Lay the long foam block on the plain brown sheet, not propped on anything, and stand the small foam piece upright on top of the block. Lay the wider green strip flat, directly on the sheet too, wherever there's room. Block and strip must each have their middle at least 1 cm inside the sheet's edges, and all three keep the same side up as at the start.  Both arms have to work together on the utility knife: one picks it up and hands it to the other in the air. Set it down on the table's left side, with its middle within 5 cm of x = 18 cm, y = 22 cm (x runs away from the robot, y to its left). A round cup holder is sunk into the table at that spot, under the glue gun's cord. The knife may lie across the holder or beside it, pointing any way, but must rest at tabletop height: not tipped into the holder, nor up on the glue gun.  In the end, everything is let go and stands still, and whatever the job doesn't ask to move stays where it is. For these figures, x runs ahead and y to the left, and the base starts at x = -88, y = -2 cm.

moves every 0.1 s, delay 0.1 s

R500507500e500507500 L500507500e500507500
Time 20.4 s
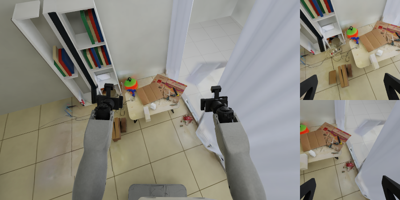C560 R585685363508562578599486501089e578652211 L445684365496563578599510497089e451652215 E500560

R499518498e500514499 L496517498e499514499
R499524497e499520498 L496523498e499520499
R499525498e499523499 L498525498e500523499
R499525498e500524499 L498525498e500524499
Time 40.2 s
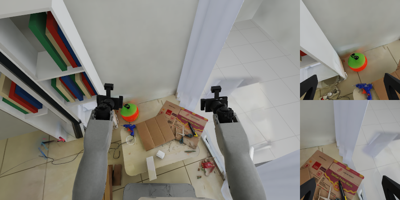C560 R586686363508562578599486501089e578652211 L445684365496563578599510497089e451652215 E500560

R500524500e500524500 L500523500e500524500
R500524500e500524500 L500523500e500524500
R500524500e500523500 L500523500e500523500
R500524499e500523500 L500523500e500523500
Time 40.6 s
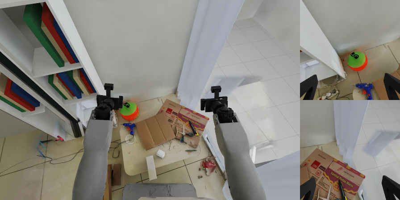C560 R586686363508562578599486501089e578652211 L445684365496563578599510497089e451652215 E500560

R500523500e500523500 L499523500e500523500
R500523500e500523500 L499524500e500523500
R500523500e500523500 L500524500e500523500
R500523500e500523500 L501523500e500524500
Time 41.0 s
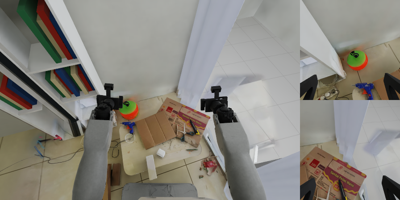C560 R586686363508562578599486501089e578652211 L445684365496563578599510497089e451652215 E500560

R500523500e500524500 L501523500e500524500
R500523500e500524500 L500523500e500524500
R500524500e500523500 L500523501e500523500
R500523500e500523500 L500523500e500523500
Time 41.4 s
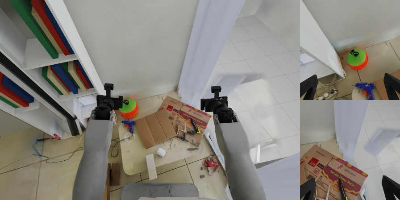C560 R586686363508562578599486501089e578652211 L445684365496563578599510497089e451652215 E500560

R500523500e500523500 L499523500e500523500
R500523500e500523500 L500523500e500523500
R500524500e500523500 L500523500e500523500
R500524500e500523500 L500523500e500523500
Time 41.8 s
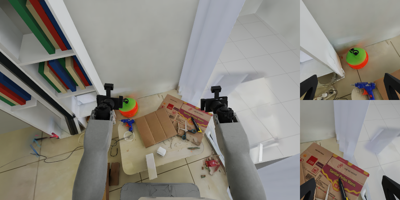C560 R586686363508562578599486501089e578652211 L445684365496563578599510497089e451652215 E500560

R500523500e500524500 L501523500e500524500
R500523500e500524500 L500524500e500524500
R500524500e500524500 L500524500e500524500
R500524500e500523500 L500523500e500523500
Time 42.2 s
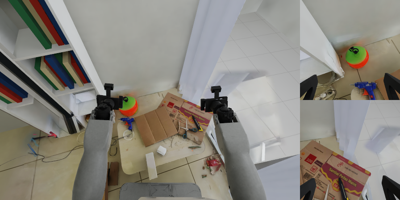C560 R586686363508562578599486501089e578652211 L445684365496563578599510497089e451652215 E500560

R500523500e500523500 L500523500e500523500
R500523500e500523500 L500523500e500523500
R500523500e500523500 L501523500e500523500
R500523500e500523500 L501523500e500523500
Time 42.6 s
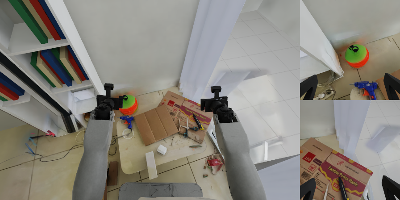C560 R586686363508562578599486501089e578652211 L445684365496563578599510497089e451652215 E500560

R500523500e500523500 L500524500e500523500
R500523500e500524500 L499524500e500524500
R500523500e500524500 L500523500e500524500
R500524500e500523500 L501523500e500524500
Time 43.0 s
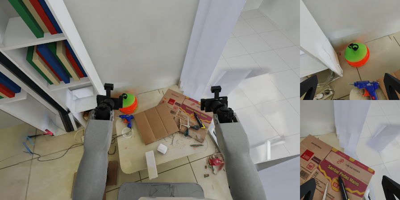C560 R586686363508562578599486501089e578652211 L445684365496563578599510497089e451652215 E500560

R500518500e500517500 L500517500e500517500
R500511500e500511500 L499511500e500511500
R500506500e500507500 L500507500e500507500
R500506500e500506500 L500505500e500507500
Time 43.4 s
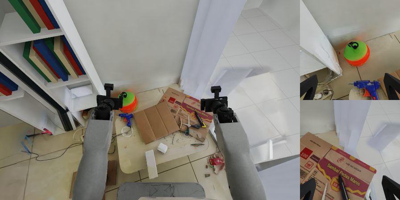C560 R586686363508562578599486501089e578652211 L445685365496563578599510497089e451652215 E500560

R500506500e500507500 L500505500e500507500
R500506500e500507500 L500506500e500507500
R500506500e500506500 L500506500e500506500
R500505500e500506500 L500505500e500506500
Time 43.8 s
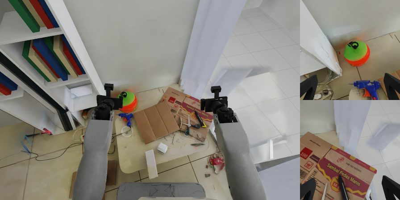C560 R586686363508562578599486501089e578652211 L445685366496563578599510497089e451652215 E500560

R500506500e500507500 L500505500e500507500
R500506500e500508500 L500505500e500508500
R500506500e500508500 L500506501e500508500
R500505500e500507500 L500506500e500507500
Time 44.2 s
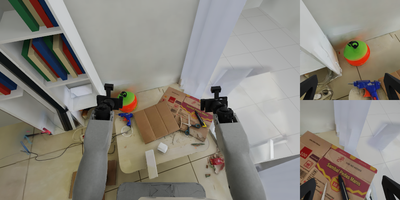C560 R586686363508562578599486501089e578652211 L445685366496563578599510497089e451652215 E500560

R500505500e500507500 L500505500e500507500
R500505500e500508500 L500505500e500508500
R500505500e500506500 L500505500e500506500
R500504500e500504500 L500504500e500504500
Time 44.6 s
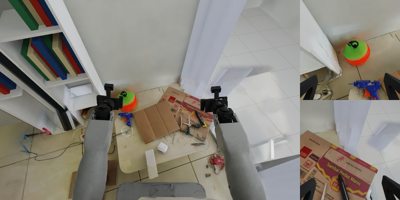C560 R586686363508562578599486501089e578652211 L445685366496563578599510497089e451652215 E500560

R500503500e500503500 L500502500e500503500
R500502500e500503500 Le500503500
Re500503500 L500502500e500503500
R499502500 L500502500
R500502500 L500502500
R500502500 L500503500
R500503500 L500503500
R500503500 L500502500
R500502500
L500502500
R500502500 L500503500
R500502500 L500503500
R500503500 L500502500
R500503500
R500502500 L500502500
R500502500 L500502500
R498503500500499499500e500502500 L500502500
R494505501500495498500e501502500 L500503500
R489508501501491496500e504502500 L500503500
R483511501501486494500e506502499 L500502500
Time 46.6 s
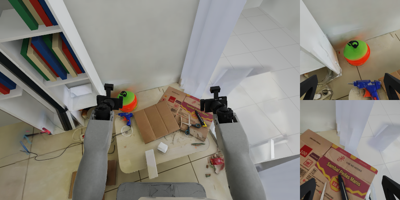C560 R584686363506561579598484505089e578652211 L445685365496563578599510497089e451652215 E500560

R478519497499481492500e508501499
R478524493497478490500e510501499 L500502500
R478530488495475488500e512501499 L500502500
R476537480493472486500e513501499 L500502500
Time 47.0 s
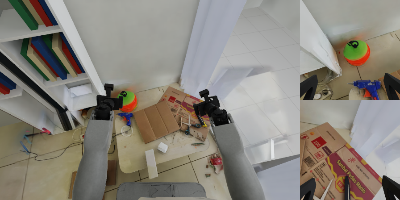C560 R573693362490563577590473534089e580652211 L445685365496563578599510497089e451652215 E500560

R478543472490470485500e513501498 L500503500
R484548464487470484500e513500499 L500503500
R493551457484470483500e514500499 L500502500
R502552450482471482500e514500498
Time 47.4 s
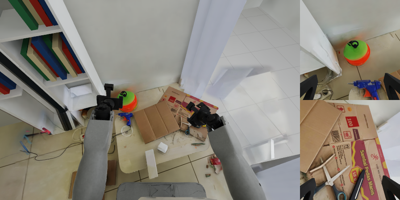C560 R562712347475580554553465577089e585651211 L445685365496563578599510497089e451652215 E500560

R512549448480473481500e513500498 L500502501
R520544447480476481500e512500499 L500503500
R525536450481479482500e511500498 L500502500
R528528456483483484500e510500499
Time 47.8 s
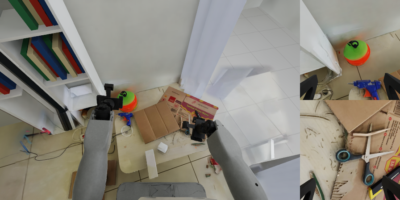C560 R566728328483596524518479596089e588651210 L445685365496563578599510497089e451652215 E500560

R528522463485487486500e509500499 L500502501
R523516472488491489500e507501499 L500502500
R515510484493494494500e505501500
R507505494498498498500e503502500
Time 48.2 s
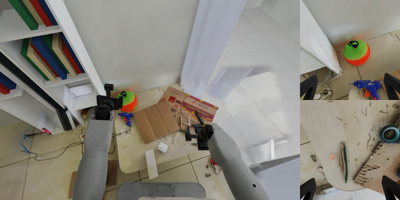C560 R575735314498600502498498600089e591650210 L445685365496563578599510497089e451652215 E500560

R504503498 L500502500
R503502499 L500503500
R503503499 L500503500
R503503499 L500502500
R503502499
R503502499 L500502501
R503503499 L500502501
R503503499 L500502500
R503503499
R503503499
R503502499 L500502501
R502502499 L500502500
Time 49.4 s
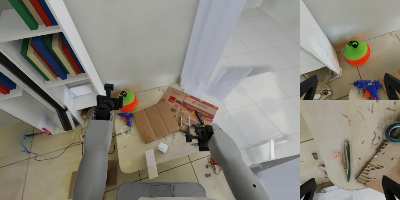C560 R576735314499600502497498600089e591650210 L445685365496563578599510497089e451652215 E500560

R501503500
R501503500 L500502501
L500503500
L500502500
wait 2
L500502500
L500502501
L500502500
hold
R502503497500500500460 L505504495499506500484
R505504495500500500460 L509507489497512500484
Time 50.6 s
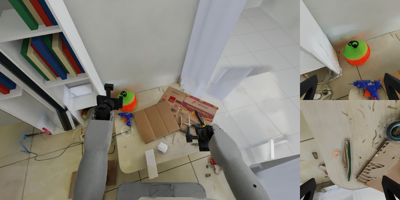C560 R576736313499600502497498600082e591650209 L445685365497563578599510496085e449652214 E500560

R504512495499500500463 L511510479495520501492
R502519497499500500483 L511512474495525502500
R500524499 L513513470494530504500e431484490
R499526499 L515514467494533504500e428479496
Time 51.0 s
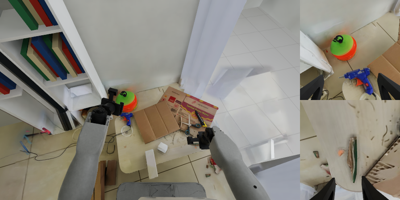C560 R580742310500600500498500600035e592650209 L452689357520568570593509465072e433648211 E500560

R496521501 L519514464493536505500e428475502
R494517502 L520515461493539506500e429472509
R495512502 L520516459493541507500e432470515
R496510501 L520517457493542508500e438469521
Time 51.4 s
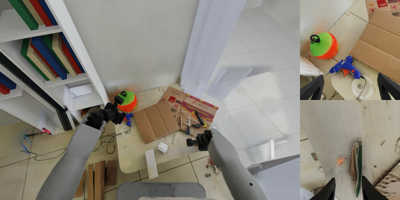C560 R580748310500600500498500600035e590650211 L461693346539573556576508436072e416642211 E500560

R496507501 L519514460494543508500e447470527
R496506500 L516513462495542509500e457473530
R496505500500500501474 L513512467497538509500e468479531
R496505500500500501474 L511509476499531508500
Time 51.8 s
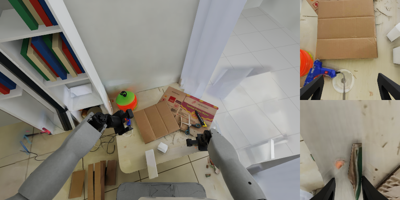C560 R580749310500600498498502600023e590650212 L473700325555582517522506403072e399633220 E500560

R496504504502500501487 L513507480500529507500
R496504506503500500494 L517507479500530507500
R496504506503500500494 L518509477501530507500
R496504506503500501494 L519509478501529506500
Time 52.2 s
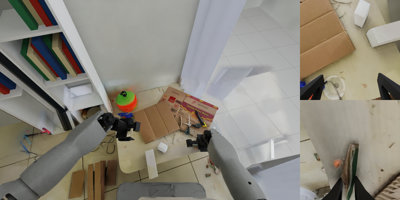C560 R580749309500600497498503600016e590650212 L478703316550586497484506401072e395629228 E500560

R496497506503500501490 L519508477502529506500
R496489506503500501490 L520508478503530506500
R497481504 L522509476503530506500
R497473503 L524509476503530505500
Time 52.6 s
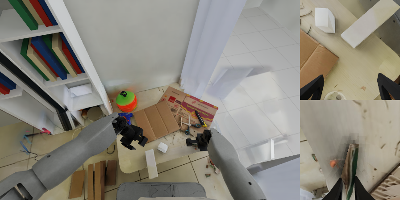C560 R578746311499600500497500600016e590650211 L484708304535591479443503418072e397629236 E500560

R501478501 L525508476504530504500
R503486498 L524508476505530504500
R501495498 L524510476505529504500
R499501498 L523512475505529503500
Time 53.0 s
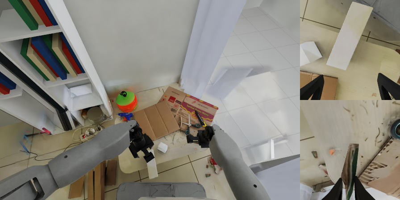C560 R578737313499600501496499600016e592650209 L493713290515595472411501454072e403631241 E500560

R499503498 L521518479504523502500
R499503498 L517523482503517501500
R500502499 L510523490502509500500
R500502499 L504520497
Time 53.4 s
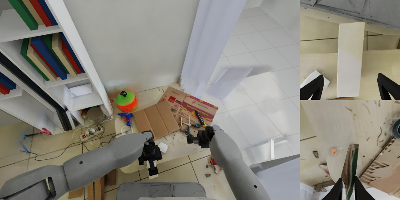C560 R578737312499600501497499600016e592650209 L501721281506596474402501480072e408634243 E500560

R500502500 L500512499
R500502500 L499505501
R500502500 L500502500
R500502500 L500502501
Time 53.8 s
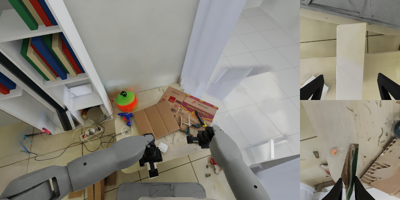C560 R578737312499600501497499600016e592650209 L500723282506596474402500480072e410635243 E500560

R500502500 L500502500
R500503500 L500502500
R500503500 L500502500
R500502500 L501503500
L501503500
R500502500 L500502500
R500503500
R500503500 L500502500
R500502500 L500502500
R489502505500498500490 L501511500
R479503509500497500490 L501520499500501500500
R461502518501494500490 L500530499500502501500
R448501526501491500490 L502535497
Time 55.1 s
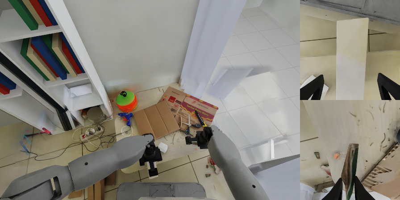C560 R572738312500600500493500600016e589650212 L500729283506597475402501481072e412636243 E500560

R438499532501490501490 L504530496
R436499534501490501490 L503522498499501500500
R438500533501490500490 L501515499
R438500532501490500490 L502511500
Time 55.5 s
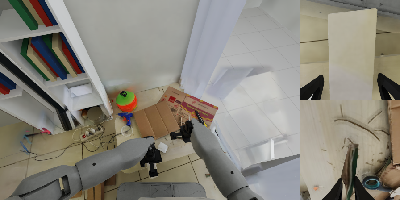C560 R551738322500600500481500598016e580651223 L500737283505597475402501482072e415638243 E500560

R438500532501490501490 L502507499500501500468
R439500532501490501490 L501504499500501500468
R450508527501492500490 L501502499500500500482
R461515522501493500490 L501502499
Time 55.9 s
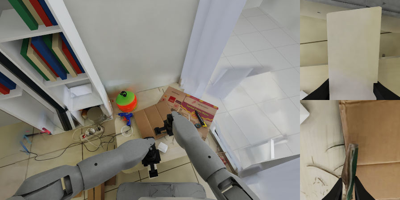C560 R529740332500600500469500595016e567650237 L501739282505596474402501483042e416638243 E500560

R479518512500496500490 L501502499
R491517506 L500502500
R499515501 L500494500
R502513498 L500485500
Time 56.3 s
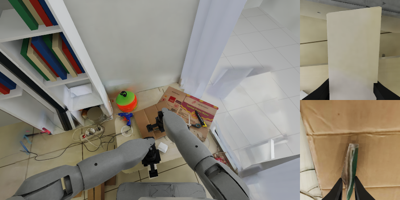C560 R519744338499600501464499593016e559647246 L501739282505596474402500483042e416638243 E500560

R500506501e506501505 L501470499
R499502502e508502504 L499461501
R500502502501499500518 L497461502
R504501506501500500518 L497466501
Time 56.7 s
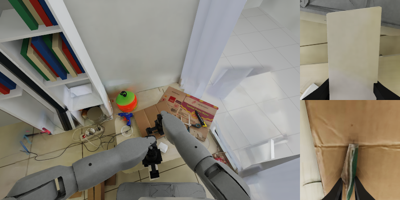C560 R518747335498600499463500593017e559647246 L502726280505596473401501483042e412636243 E500560

R504501505501500500514 L498476501
R502501503 L499483502
R501502502 L499492502
R501502502 L498499501
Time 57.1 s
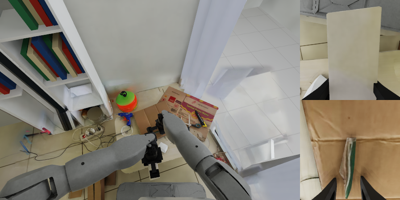C560 R519747336499600499464500593032e560647246 L502716280506596473401501483042e408634243 E500560

R501501502 L498502501
R501501502 L498502501
R501502502 L499502501
R501503502
R501502502
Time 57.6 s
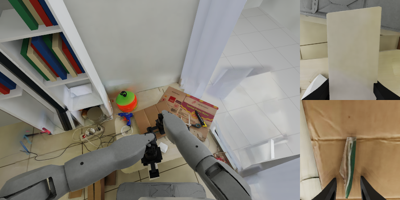C560 R519747336499600499464500593032e560647246 L501716281505596473401501483042e408634243 E500560

R500501502
R500502502
R500502501
R500502502
R500502502
R500502502
R500492502 L500502509500494500500
R500482502 L501501518500488500500
R506466504500503501500 L502501532501479500500
R511457505500507503500 L503503539500473500500
R527466510500517508500 L505503544500469499500
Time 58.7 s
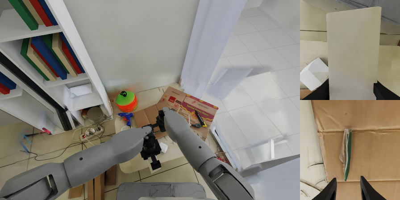C560 R521733339497600500468499595032e564648244 L501714294511597477410500456042e410634245 E500560

R540482510498525512500 L505504546500468499500
R548498507497527513506 L505505544499468500500
R547504505498527512506 L506505543499468500500
R541504507501526513500 L507504544500468499500
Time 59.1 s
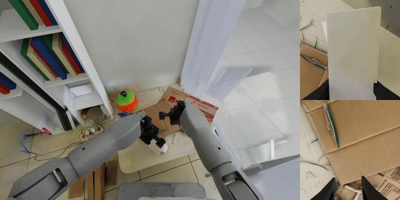C560 R539728344478598503506499600037e570649239 L502714315521597485441500419042e417637247 E500560

R538504507502526513500 L507503545500468499500
R539502509503527513500 L506504545499468500500
R539502509504527513500 L507504545500468499500
R535502509506526512500 L509504546500468499500
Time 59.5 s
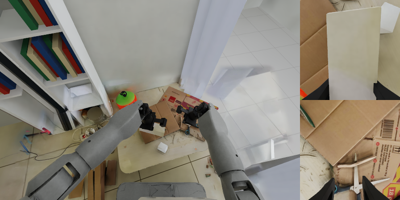C560 R559727349464591519545499589037e571650233 L502714335525597497485501401042e428640250 E500560

R533502509507526512500 L508504546500468499500
R533502509508526511500 L509522539499473499500
R534502510509527511500e490504488 L509538533499478499500
R533503510510526509500e491503491 L508547515499488500500
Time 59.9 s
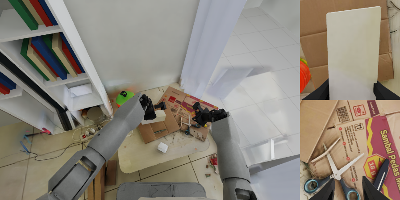C560 R574727353462583542573498569037e568651230 L503719352526596507523501403042e440642253 E500560

R535505510510525508500 L508547500499497500500
R525514509508520506500 L507536495
R514521510507515505500 L504525497
R499524507503506503500e503501508 L501516498
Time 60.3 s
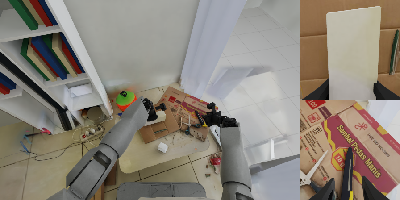C560 R590729356474572564592498540037e565651228 L505733354525596508530500404042e451643256 E500560

R493519508e509501508 L501511499
R495509506 L501506501
R507502504 L502504501
R507500503 L501503500501500500526
